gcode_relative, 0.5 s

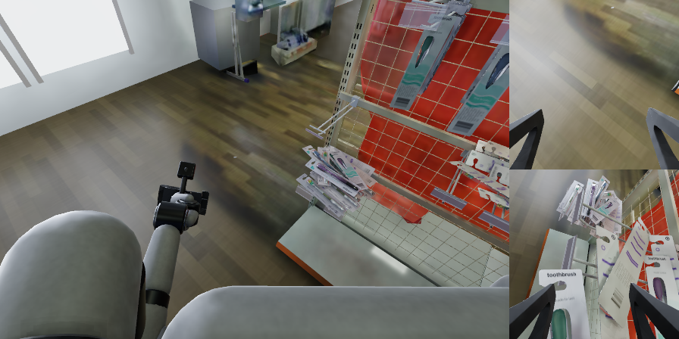R 344 -563 876, 69 48 -55, 72 -53 44, 61. L 538 271 693, 74 11 -66, -3 -98 -21, 89. Base. Camera 62 60 1305, 69 0 -72, 1 -100 0

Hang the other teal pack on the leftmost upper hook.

T1 G91 G1 X-6.3 Y-13.7 Z-10.0 A-3.1 B17.2 C2.5 S63.2
